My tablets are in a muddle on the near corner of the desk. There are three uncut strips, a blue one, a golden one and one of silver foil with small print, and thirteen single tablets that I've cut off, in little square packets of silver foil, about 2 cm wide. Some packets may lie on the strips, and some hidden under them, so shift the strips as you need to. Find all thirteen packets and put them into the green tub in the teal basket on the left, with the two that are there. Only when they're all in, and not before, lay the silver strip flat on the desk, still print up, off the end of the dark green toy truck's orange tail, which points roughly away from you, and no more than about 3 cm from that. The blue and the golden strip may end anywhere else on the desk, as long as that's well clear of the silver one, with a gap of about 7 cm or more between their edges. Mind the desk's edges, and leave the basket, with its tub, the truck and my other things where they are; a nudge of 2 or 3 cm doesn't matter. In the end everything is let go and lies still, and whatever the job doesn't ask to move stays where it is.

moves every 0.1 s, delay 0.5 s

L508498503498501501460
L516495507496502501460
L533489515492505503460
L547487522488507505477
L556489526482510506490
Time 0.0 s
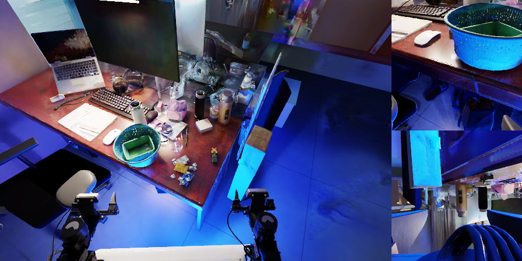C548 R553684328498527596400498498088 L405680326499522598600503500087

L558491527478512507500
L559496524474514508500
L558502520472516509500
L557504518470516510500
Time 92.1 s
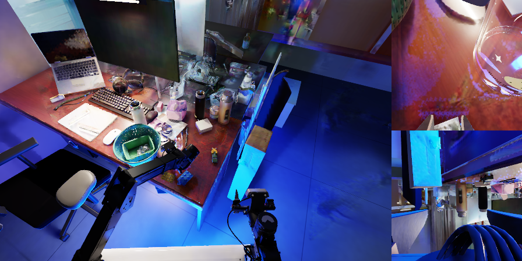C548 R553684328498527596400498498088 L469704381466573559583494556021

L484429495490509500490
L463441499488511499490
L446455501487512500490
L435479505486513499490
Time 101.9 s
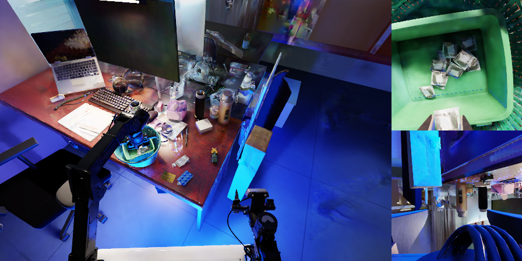C548 R553684328498527596400498498088 L432680383489596525595503530019

L501486507505500500500
L500488507505500500500
L500488506505500501500
L500488506505500501500
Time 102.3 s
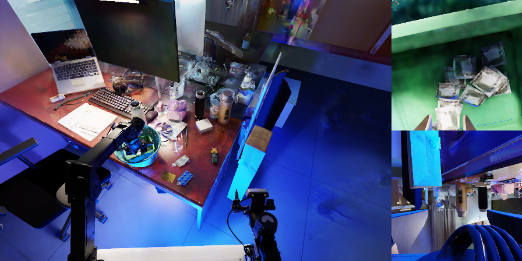C548 R553684328498527596400498498088 L427695385492597524597502525027

L500488506505500501500
L500492505504500501500
L500495504
L500497502
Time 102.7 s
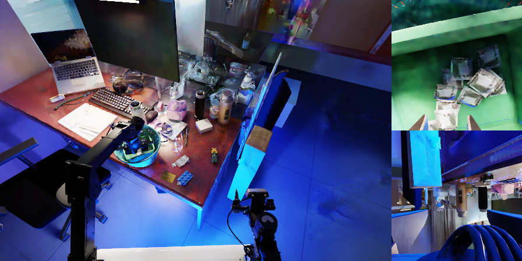C548 R553684328498527596400498498088 L427694385493597525597501525030

hold
hold
hold
hold
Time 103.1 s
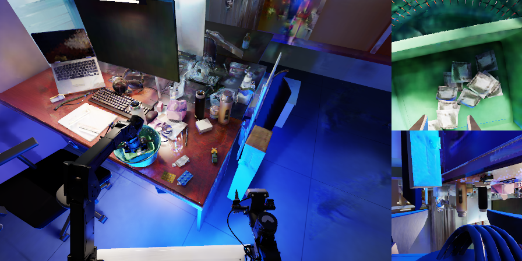C548 R553684328498527596400498498088 L427692387492596528597500525030

L501491500
L502482499
L513465496500504500539
L523454491499507500539
L539456486500512500525
L549468481498516501506
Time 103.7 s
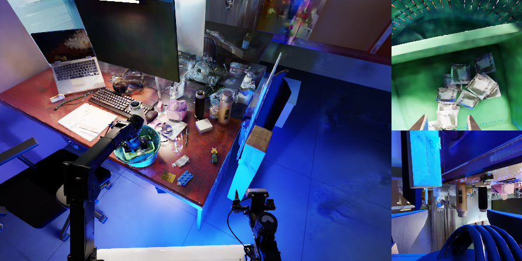C548 R553684328498527596400498498088 L427691387492595529597500525030

L557484479499519501500
L561493478499521501500
L562508481501521501500
L561520482501521500500
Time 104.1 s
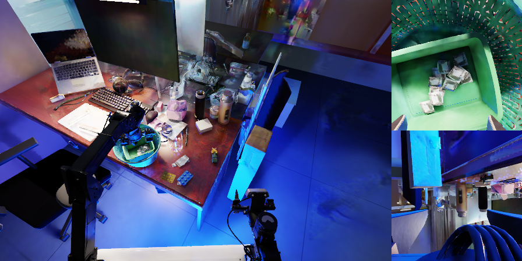C548 R553684328498527596400498498088 L434674387495594534598499518066

L553538487502520500500
L546546491503519499500
L532554496503515498500
L523556499504512497500
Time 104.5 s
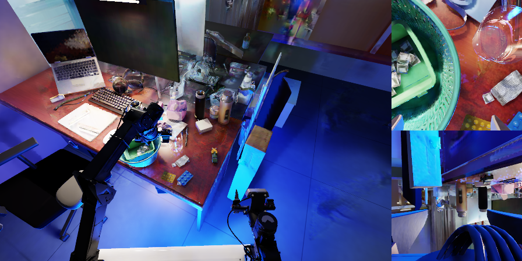C548 R553684328498527596400498498088 L454665381502593536600499497069

L513541503503506497500
L508526505503502497500
L505513504
L502508501
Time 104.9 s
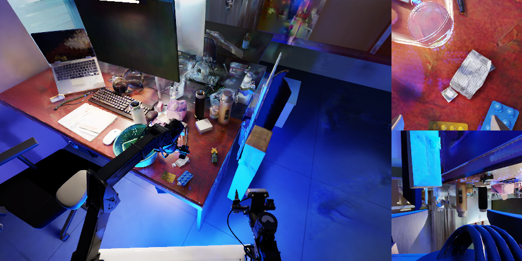C548 R553684328498527596400498498088 L474679374509593535595501470069

L502503500
L501504499
L501504499
L501503499
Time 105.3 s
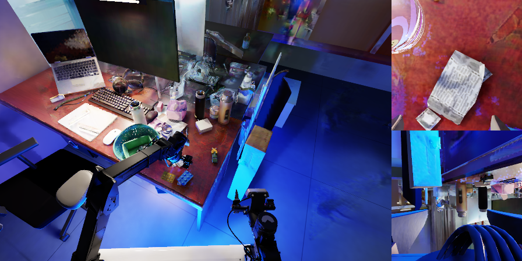C548 R553684328498527596400498498088 L479696374515592537592501461069

L501502500
L501502500
hold
hold
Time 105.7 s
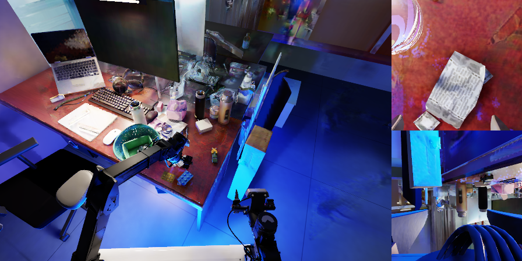C548 R553684328498527596400498498088 L479697374515592537592501461069

hold
L501503502
L502506503
L502508503
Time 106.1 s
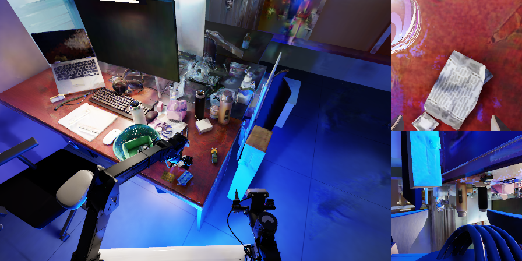C548 R553684328498527596400498498088 L479698374515592537592500461069

L502508504
L502505503
L501505502
L501505503
L501505503
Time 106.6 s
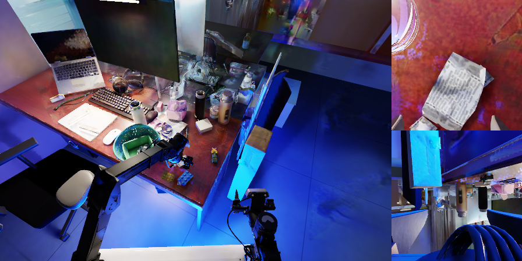C548 R553684328498527596400498498088 L480699374515592537592500461069

L501506503
L501505503
L501505503
L500503502
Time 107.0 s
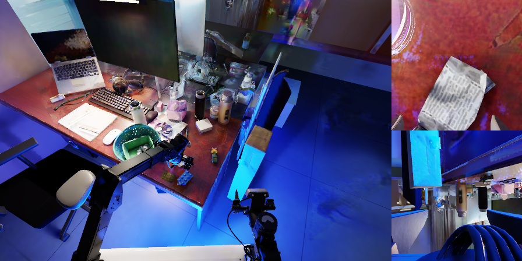C548 R553684328498527596400498498088 L481702375515592537592500461069

L499502501
L499500501500500500460
L499500501500500500460
L499500501500500500475
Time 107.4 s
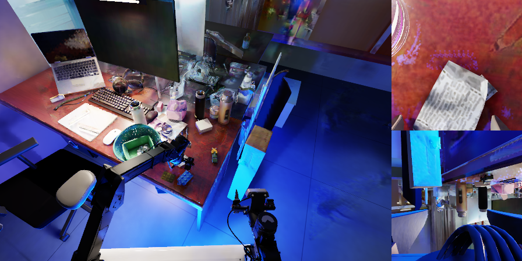C548 R553684328498527596400498498088 L481704376515592537592500461069

L499500501500500500477
L499500501500500500477
L499500500500500500477
hold
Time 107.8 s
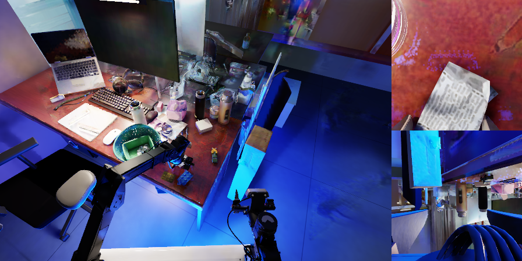C548 R553684328498527596400498498088 L481704376515592537592500461055

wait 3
L503490499
L506479498
L523474492500491500490
L538475484499484501490
L546495478498480501490
L541515477497478502490
L522526486498484502490
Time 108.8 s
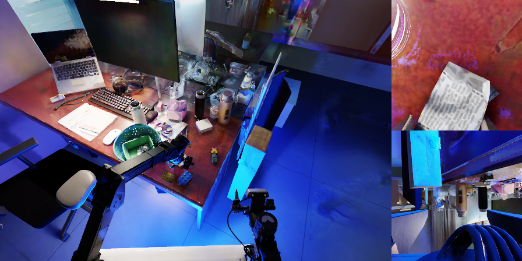C548 R553684328498527596400498498088 L482702376515592537592500461053

L507528492499491503490
L500514501501495501515
L499506503502497500515
L499501502501498500512
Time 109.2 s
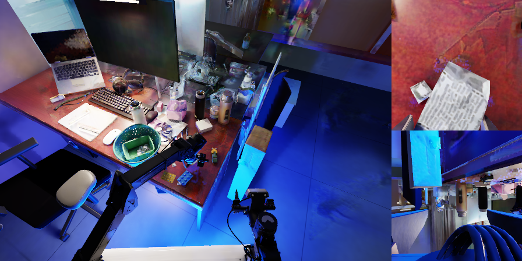C548 R553684328498527596400498498088 L499695372511591540597499476053

hold
L498499500
L498500500
L498500500
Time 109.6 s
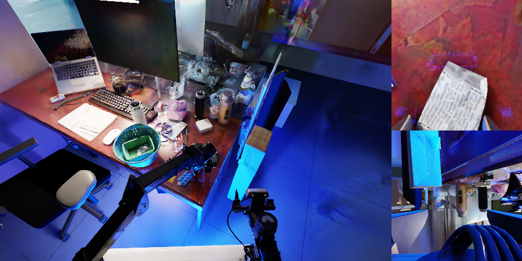C548 R553684328498527596400498498088 L503704369505592538599501486056

hold
hold
hold
hold
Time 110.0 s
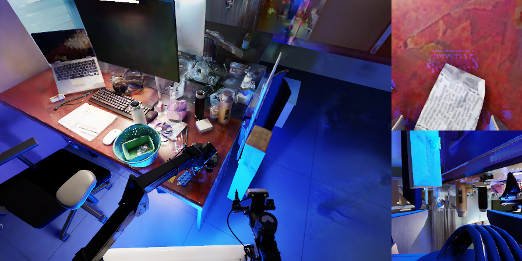C548 R553684328498527596400498498088 L503704369505592539599500487068

L497491500500502501500
L495482501500504501500
L481473503496515502500
L469466505493526502500
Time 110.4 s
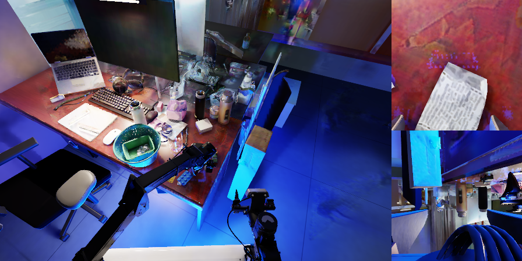C548 R553684328498527596400498498088 L502704369504592539599501487068

L459468508492532502463
L455476507491535503463
L465488502493526502477
L475492499496516500495
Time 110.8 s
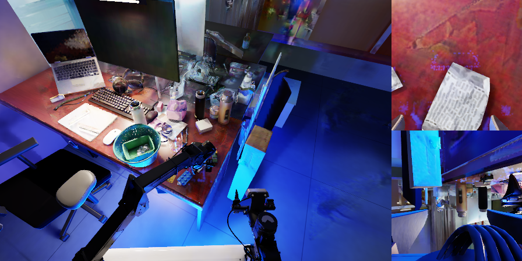C548 R553684328498527596400498498088 L501701369504593538599502484068

L491494498499509499500
L501495498500505498500
L504496498500503498500
L504496498
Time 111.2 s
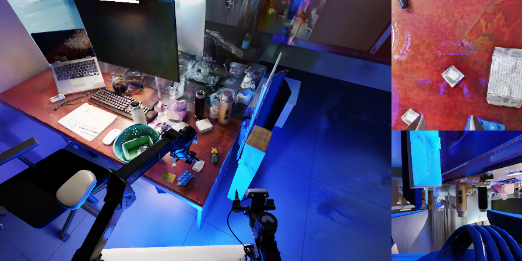C548 R553684328498527596400498498088 L487692373512596527589502455036

L504496498
L504495498
L503496499
L502497499
